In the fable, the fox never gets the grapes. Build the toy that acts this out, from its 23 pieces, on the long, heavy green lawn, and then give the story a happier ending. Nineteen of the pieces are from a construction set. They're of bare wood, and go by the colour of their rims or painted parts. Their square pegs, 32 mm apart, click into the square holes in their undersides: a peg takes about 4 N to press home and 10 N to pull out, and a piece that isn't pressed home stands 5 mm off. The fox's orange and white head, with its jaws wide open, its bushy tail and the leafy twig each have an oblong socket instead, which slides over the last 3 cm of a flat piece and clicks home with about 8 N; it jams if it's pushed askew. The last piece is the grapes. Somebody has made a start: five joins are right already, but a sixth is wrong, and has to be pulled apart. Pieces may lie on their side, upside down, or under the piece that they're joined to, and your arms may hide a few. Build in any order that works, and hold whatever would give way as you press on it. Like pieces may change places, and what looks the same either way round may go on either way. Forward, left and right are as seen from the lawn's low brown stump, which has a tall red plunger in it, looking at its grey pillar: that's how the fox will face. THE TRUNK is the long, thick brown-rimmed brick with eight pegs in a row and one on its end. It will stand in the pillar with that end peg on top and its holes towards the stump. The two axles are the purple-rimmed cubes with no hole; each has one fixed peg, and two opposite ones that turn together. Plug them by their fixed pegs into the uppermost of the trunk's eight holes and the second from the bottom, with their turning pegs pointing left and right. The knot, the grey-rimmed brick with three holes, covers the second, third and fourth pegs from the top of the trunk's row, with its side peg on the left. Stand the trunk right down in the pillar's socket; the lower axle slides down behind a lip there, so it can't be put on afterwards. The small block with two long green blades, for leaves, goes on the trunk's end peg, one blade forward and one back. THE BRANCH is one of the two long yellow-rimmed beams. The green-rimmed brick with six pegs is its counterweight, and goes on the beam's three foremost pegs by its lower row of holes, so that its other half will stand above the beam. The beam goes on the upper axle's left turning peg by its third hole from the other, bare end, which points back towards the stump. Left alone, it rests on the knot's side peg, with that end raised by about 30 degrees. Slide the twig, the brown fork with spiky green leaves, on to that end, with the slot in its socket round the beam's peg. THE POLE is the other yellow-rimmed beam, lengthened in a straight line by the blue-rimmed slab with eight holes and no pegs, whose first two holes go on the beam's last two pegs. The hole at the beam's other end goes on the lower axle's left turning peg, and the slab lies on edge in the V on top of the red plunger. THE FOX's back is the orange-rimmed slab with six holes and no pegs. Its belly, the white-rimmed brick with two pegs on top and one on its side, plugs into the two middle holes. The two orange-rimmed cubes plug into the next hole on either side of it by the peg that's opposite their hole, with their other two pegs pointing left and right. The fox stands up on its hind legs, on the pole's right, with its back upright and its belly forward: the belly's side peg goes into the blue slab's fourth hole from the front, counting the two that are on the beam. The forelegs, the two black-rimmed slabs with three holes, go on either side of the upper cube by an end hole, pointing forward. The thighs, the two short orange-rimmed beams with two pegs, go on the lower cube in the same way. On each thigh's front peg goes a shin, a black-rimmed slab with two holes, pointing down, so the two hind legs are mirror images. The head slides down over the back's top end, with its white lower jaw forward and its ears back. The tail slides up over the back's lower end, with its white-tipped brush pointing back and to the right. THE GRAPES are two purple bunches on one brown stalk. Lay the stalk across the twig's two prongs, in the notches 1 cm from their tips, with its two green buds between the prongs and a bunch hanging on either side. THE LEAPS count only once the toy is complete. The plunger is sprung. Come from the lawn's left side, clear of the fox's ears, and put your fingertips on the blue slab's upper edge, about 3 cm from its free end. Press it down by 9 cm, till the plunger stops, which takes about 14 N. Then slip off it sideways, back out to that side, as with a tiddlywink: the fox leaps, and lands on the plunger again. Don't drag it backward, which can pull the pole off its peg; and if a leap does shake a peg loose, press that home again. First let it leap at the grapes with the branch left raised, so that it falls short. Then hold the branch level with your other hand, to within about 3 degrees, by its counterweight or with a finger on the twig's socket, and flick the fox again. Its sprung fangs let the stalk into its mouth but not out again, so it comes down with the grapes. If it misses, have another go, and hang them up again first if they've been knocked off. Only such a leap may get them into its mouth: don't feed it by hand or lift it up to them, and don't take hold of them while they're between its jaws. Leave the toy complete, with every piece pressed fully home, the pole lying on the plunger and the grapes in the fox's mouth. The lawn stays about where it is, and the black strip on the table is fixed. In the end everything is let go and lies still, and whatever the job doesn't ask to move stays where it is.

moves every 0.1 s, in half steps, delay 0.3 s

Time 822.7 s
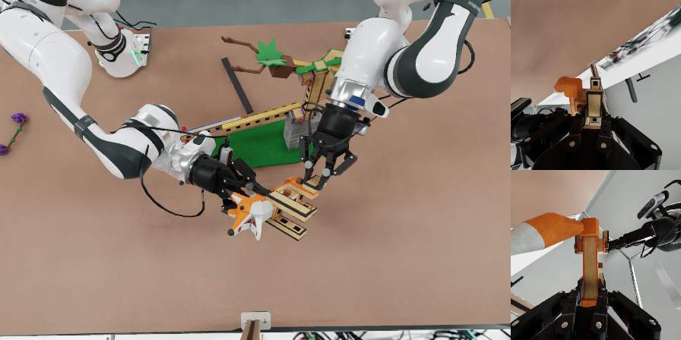C570 R507663293588486455522429567031e370634396 L531667302466550420579470447031e618602436

L505496504502498497500
L507496508506496495500
L509494512509496492500
L512494514511494488500
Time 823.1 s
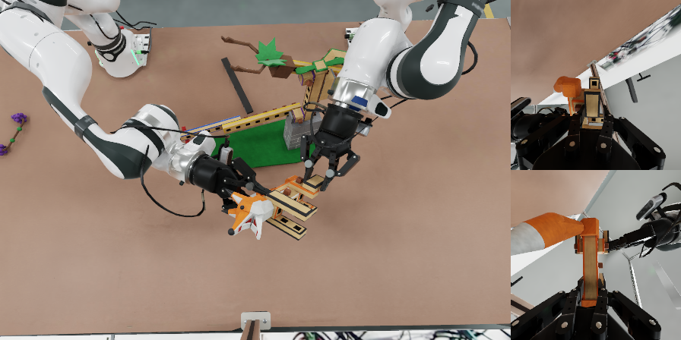C570 R507663293588485455522429567031e370634396 L532666301466551421579470447040e618602436

L514494518512492487500
L514494521514490485500
R498504496 L514494521512490484500
R496506495 L516496522511490486500
